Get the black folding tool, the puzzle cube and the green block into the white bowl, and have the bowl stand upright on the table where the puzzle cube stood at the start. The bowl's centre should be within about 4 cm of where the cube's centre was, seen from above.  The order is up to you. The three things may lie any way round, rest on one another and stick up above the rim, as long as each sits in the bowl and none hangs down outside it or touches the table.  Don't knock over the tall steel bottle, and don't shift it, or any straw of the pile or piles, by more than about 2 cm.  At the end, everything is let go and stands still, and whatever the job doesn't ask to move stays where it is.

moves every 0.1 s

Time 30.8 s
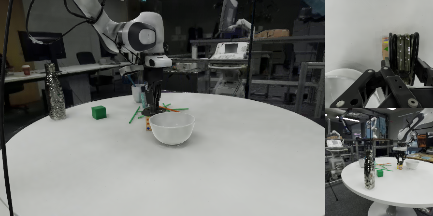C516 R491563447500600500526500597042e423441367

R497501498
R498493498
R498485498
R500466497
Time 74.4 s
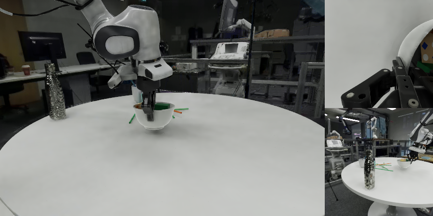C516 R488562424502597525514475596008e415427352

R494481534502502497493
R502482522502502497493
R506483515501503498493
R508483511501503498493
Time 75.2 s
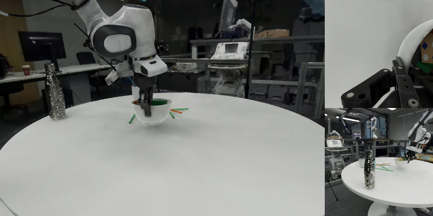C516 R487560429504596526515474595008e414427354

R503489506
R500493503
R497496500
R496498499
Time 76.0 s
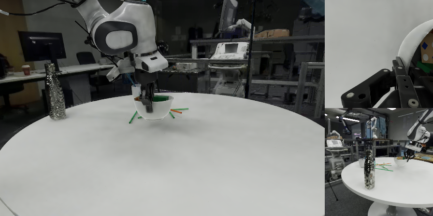C516 R488557431504596527516473595008e414426354

R498500497
R498501497
R499500498
hold
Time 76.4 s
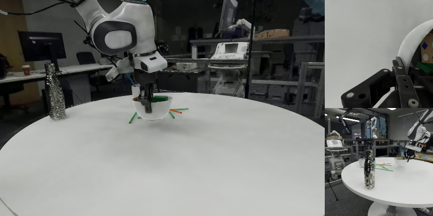C516 R487557431504596526516473595008e413426353

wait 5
R503509501
R504518503
R505525504
R507531506
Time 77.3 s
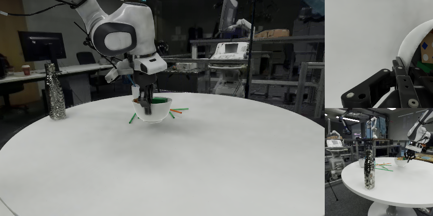C516 R486560430503597526516474595008e414427354

R509531508
R510529510
R510521511502499499523
R510514511503499498523
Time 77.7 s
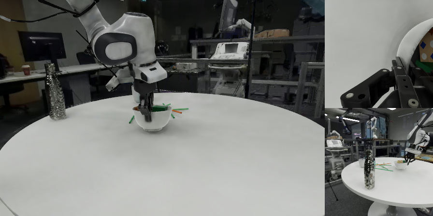C516 R487565430504597525517475595015e417429356

R510509510503499499521
R506511508502499500511
R503514507
R501515506
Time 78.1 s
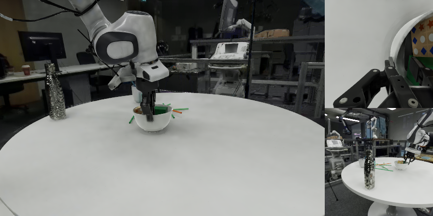C516 R489564431505596527516473595031e417430356

R501515506
R502514505
R502511503
R502507501
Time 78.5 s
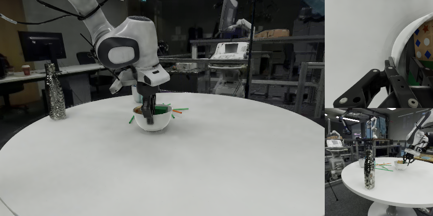C516 R489568432504596527516473595031e419432357

R501502499
R500498498
R499488496
R498480495
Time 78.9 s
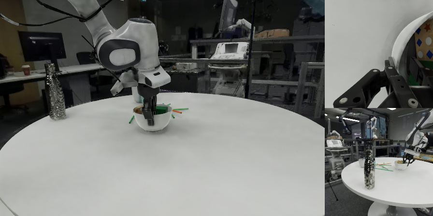C516 R489568433504596527516472595031e419432357

R497460491
R495441487
R493426483
R490418479
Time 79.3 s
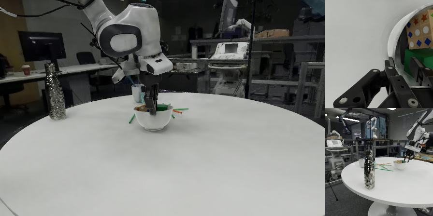C516 R491555433505595529515470594031e415427354

R487430477498500500540
R485446477497501501540
R484470477496501501540
R486488479495502502540
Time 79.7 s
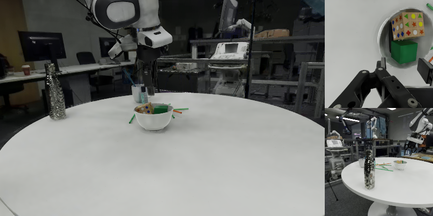C516 R491539431505595531514469594059e408421347

R488498482495502502534
R489501484496502502524
R490500485496502501514
R491499486496501501505
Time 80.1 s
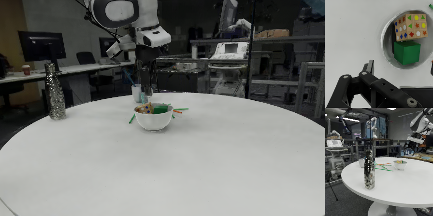C516 R490540429505596529515471594088e407420346

R492498488497501501500
R493496493
R495497497
R497498499
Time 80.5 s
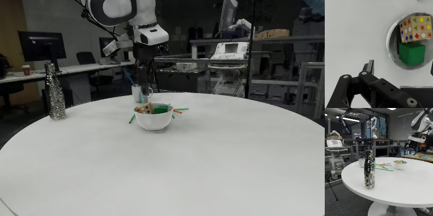C516 R488539427504596527516473595088e405419345

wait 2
R502502501
R502501501
R502501502
R502501502
R502501502
R502501502
R502501502
R502501502
R502501502
R502501502
R502501502
R502501502
R502501502
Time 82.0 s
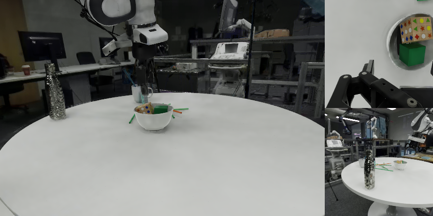C516 R488539427504596527516473595088e405419345

hold
hold
hold
hold
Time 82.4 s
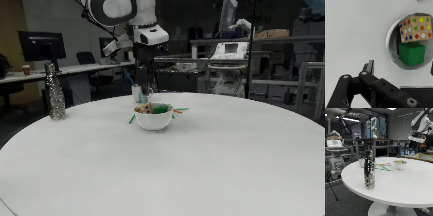C516 R488539427504596527516473595088e405419345

hold
hold
hold
hold
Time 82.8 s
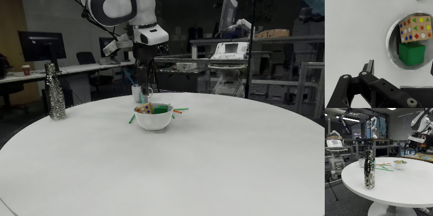C516 R488539427504596527516473595088e405419345

hold
hold
hold
hold
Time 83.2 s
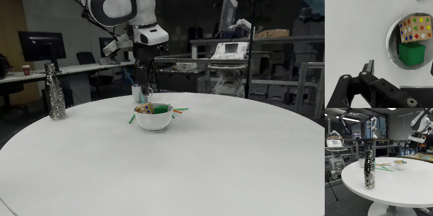C516 R488539427504596527516473595088e405419345

hold
hold
hold
hold
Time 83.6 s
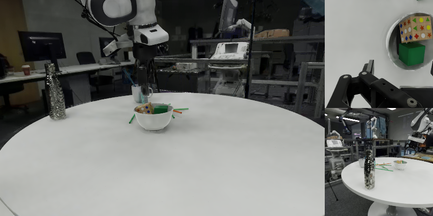C516 R488539427504596527516473595088e405419345

done
